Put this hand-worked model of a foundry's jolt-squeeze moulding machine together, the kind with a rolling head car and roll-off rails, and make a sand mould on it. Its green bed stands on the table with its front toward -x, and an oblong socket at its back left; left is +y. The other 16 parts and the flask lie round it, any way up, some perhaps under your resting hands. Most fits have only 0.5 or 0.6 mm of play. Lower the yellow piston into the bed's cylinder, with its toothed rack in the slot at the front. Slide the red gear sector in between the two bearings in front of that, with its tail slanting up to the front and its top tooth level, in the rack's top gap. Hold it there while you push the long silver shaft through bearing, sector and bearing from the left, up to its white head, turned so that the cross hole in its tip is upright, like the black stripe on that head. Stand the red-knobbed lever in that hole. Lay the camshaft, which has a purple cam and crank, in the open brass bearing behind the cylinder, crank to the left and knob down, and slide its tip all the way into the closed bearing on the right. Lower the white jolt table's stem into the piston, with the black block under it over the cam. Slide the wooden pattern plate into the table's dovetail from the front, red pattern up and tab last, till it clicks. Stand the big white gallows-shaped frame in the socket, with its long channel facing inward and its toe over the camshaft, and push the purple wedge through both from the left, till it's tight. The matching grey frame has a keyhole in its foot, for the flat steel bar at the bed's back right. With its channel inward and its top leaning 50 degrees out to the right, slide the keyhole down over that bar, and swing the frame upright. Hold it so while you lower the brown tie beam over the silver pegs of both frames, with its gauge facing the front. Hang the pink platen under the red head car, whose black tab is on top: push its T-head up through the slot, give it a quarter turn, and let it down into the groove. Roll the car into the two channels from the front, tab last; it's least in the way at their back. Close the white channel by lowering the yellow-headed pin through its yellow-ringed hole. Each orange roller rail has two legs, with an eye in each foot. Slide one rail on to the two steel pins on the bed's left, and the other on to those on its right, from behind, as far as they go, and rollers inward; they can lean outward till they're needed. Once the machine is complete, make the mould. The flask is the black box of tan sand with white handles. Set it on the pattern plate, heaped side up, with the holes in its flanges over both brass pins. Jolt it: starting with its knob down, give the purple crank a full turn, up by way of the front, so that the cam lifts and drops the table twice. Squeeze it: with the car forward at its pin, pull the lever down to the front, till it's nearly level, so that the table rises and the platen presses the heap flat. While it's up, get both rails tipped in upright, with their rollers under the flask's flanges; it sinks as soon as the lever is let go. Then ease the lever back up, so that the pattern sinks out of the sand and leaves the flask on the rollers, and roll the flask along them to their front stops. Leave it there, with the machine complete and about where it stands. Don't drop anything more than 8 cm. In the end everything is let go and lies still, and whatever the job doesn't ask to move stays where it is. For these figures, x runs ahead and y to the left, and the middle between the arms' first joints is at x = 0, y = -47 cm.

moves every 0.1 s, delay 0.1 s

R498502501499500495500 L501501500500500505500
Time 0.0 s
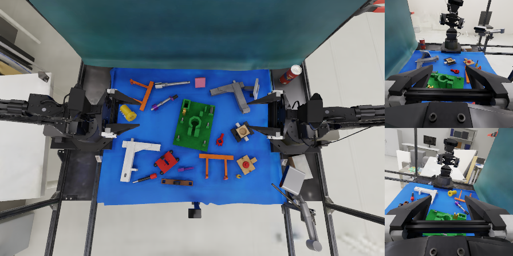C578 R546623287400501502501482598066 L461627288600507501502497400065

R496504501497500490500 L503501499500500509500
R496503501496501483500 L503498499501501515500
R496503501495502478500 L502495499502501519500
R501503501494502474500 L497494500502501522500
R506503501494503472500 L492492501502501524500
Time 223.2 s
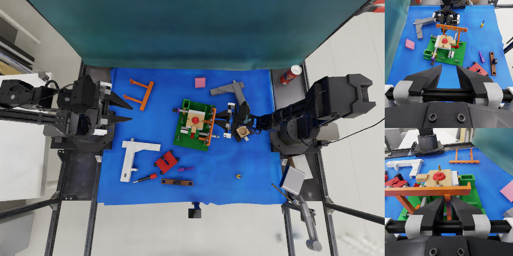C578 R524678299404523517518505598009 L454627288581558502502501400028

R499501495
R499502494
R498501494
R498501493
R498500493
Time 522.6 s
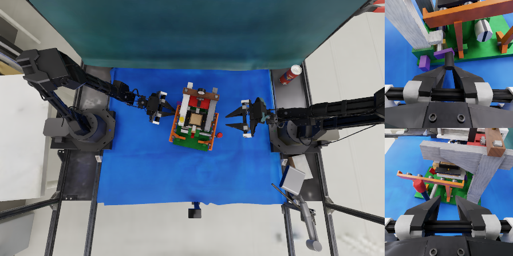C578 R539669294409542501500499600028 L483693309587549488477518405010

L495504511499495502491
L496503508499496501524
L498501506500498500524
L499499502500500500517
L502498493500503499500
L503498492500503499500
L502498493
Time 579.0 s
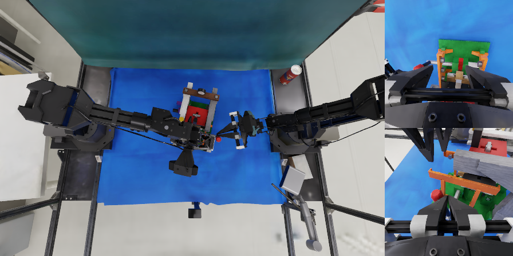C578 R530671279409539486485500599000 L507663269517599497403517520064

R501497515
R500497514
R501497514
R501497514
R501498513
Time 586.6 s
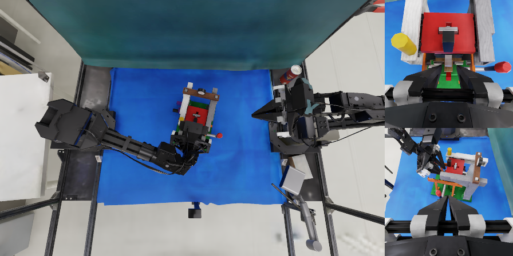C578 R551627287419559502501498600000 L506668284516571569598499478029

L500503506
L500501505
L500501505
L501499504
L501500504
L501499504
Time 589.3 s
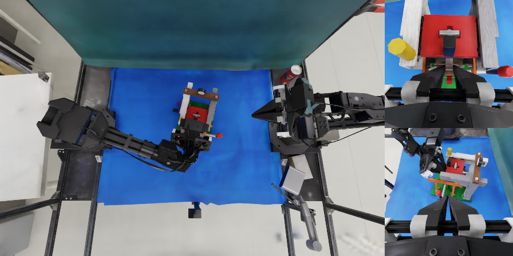C578 R551627287419559502501498600000 L505669285515571569598500479014

L496499477493500501500
L495500475491501501500
L496500474490501501500
L497500475489500502500
L497499476490500502500
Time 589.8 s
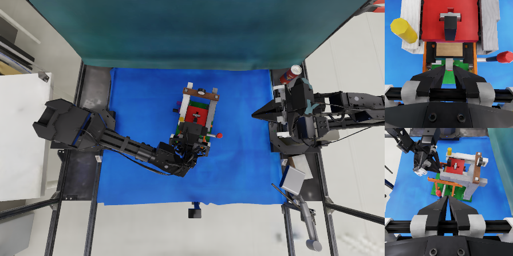C578 R551627287419559502501498600000 L504669278513579559598500479014

L497499482493500501500
L498499483494501500500
L498499484494501500500
L498499484494501501500
L498500484495501501500
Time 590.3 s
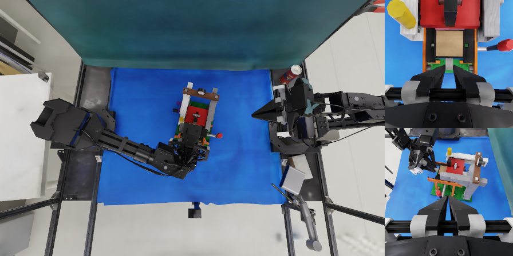C578 R551627287419559502501498600000 L503669273511584553598500479014

L498499484496501500500
L498498487497500500500
L499498488
L499499488
L499499490
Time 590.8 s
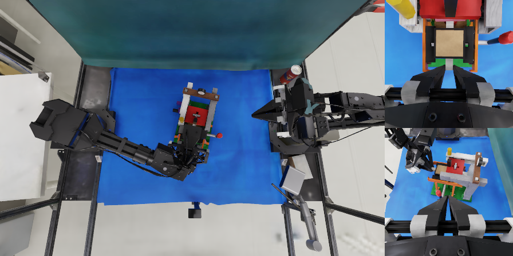C578 R551627287419559502501498600000 L502669270510587549598501479014

L500499492
L501499494
L501499495
L501499495
L501499495
L502500496
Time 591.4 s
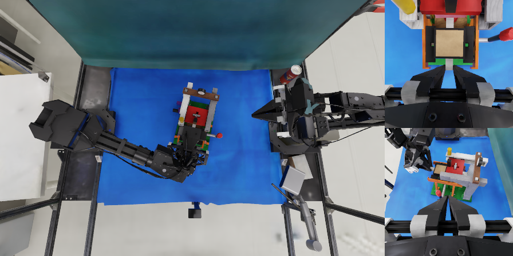C578 R551627287419559502501498600000 L501669268510587548598501479014

L502499497
hold
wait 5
L500501499
L500500498
L499501498
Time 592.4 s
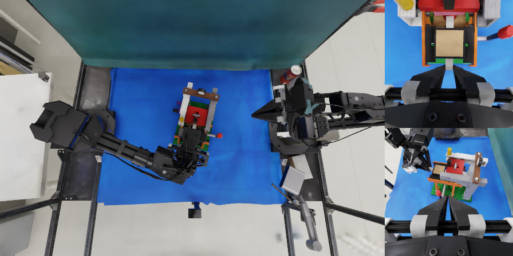C578 R551627287419559502501498600000 L502669267510587548598500479014

L499501498
L499500497
L499501497
L499500498
hold
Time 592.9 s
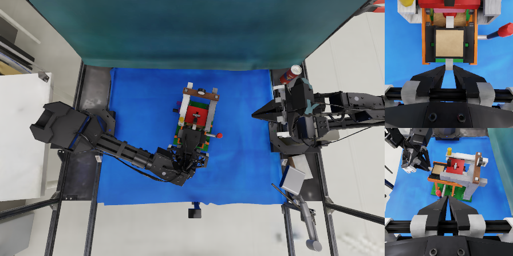C578 R551627287419559502501498600000 L502669266510587548598500479014

hold
hold
L499500499499501500521
L500500498500501500521
L500500499500500500512
hold
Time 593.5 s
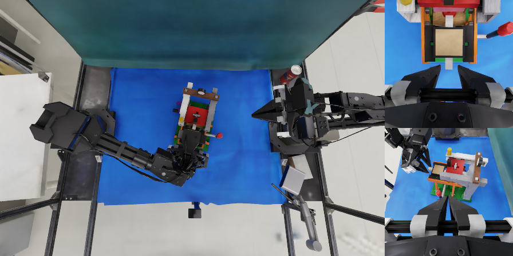C578 R551627287419559502501498600000 L502669266511587548598500479033

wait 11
R500500501500500500540 L500490498
R500500501500500500540 L500480497
R500500501500500500540 L500467497496507499500
R500499501500501501535 L499455499492514498500
R500500501500501500521 L497450504488523495500
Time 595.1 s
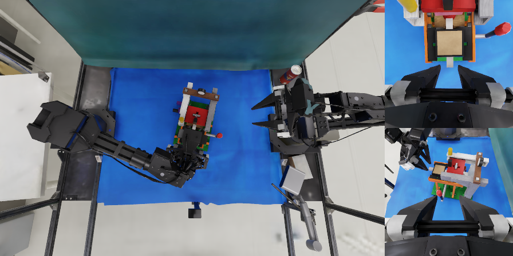C578 R551627287419559502501498600055 L501661265513589545596501470034

R500500501500500500509 L495453511486529492500
L491459518488531490500
L488461519490531487500
L481464518494529486500
L476466518498527485500
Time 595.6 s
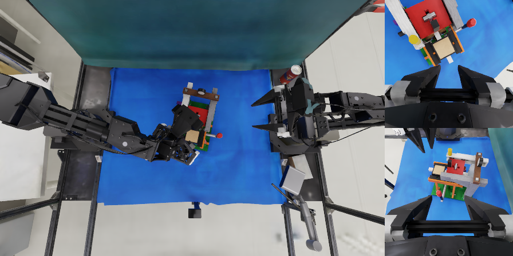C578 R551627287419559502501499600064 L496641270542589517569481430034

L470470519501524485500
L467473519503522486500
L463480520506520487500
L460485520508518488500
L458491518509516488500
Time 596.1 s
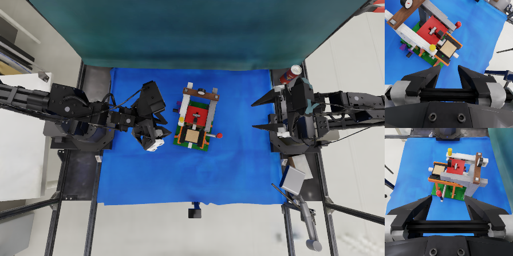C578 R551627287419559502501499600064 L480627279564577503533476409034

L457496517510516489500
L458502516512514490500
L459507515513513490500
L466510510512511491500
L473512509510508493500
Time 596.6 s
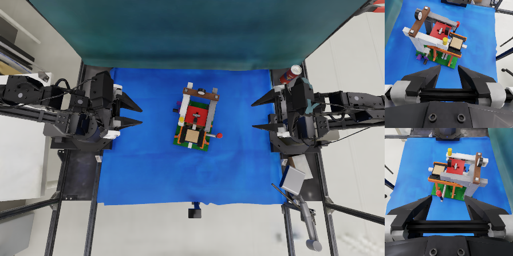C578 R551627287419559502501499600064 L460624286578563501507493401034

L482513505507506496500
L489513504505504498500
L497512502
L502510501
L504509500
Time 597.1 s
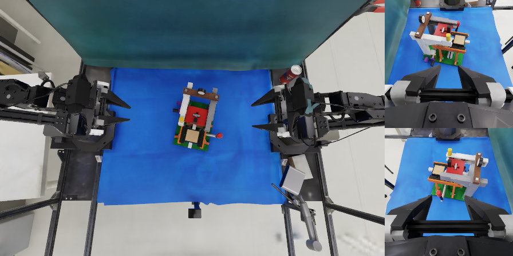C578 R551627287419559502501499600064 L453626287582557501500501400034

L505509500
L504509500
L505509501
L504506501
L503505501
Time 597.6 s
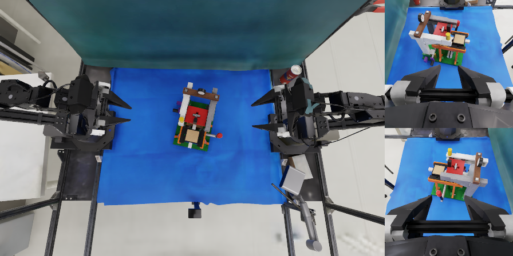C578 R551627287419559502501499600064 L454627288581558501501500400034

L501503500
L501502499
hold
hold
hold
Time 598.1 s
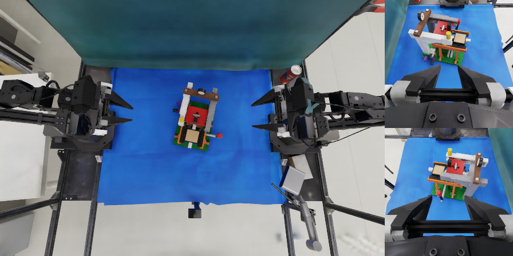C578 R551627287419559502501499600064 L454628288581559501501500400034

hold
hold
hold
hold
hold
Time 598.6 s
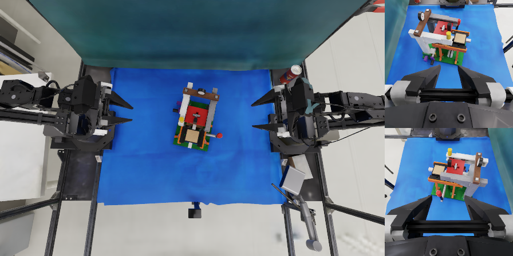C578 R551627287419559502501499600064 L454628288581559501501500400034

hold
hold
hold
hold
hold
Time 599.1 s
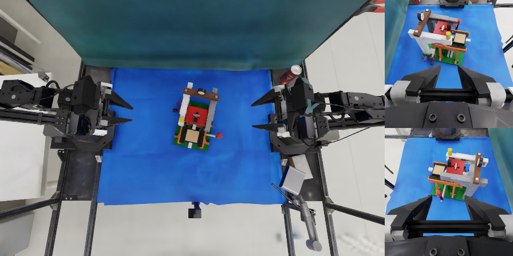C578 R551627287419559502501499600064 L454628288581559501501500400034

done
